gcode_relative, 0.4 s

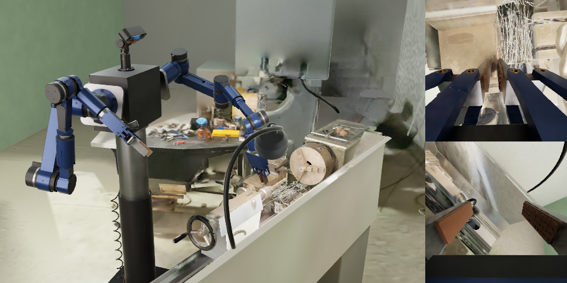R 316 -500 248, 78 2 -62, 32 -87 38, 75. L 542 172 -102, 18 38 -91, 90 -43 0, 10. Camera 938 -1614 750, -32 88 -34, 94 34 0

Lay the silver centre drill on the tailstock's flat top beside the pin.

T2 G91 G1 X0.1 Y-0.4 Z0.0 A-0.1 B-0.1 C-0.3 S0.0
